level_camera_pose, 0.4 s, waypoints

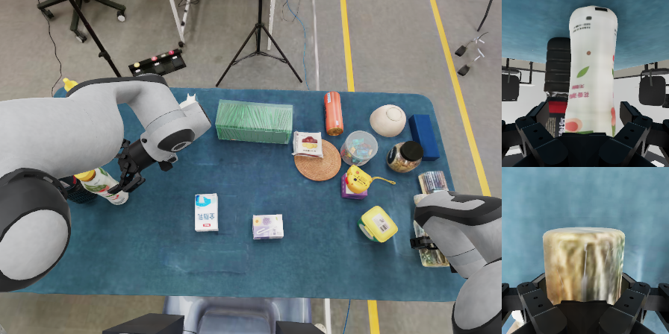R 519 805 79, 0 100 -3, -100 0 2, 64. L -392 714 254, -85 32 -43, 46 3 -89, 84. Camera 839, 1 93 37, 100 -1 0
R630701270500600497400500502064 L402679314415532457546503411084

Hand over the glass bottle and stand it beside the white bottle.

R609670285469592522407475472023 L424663319423551463541495409085
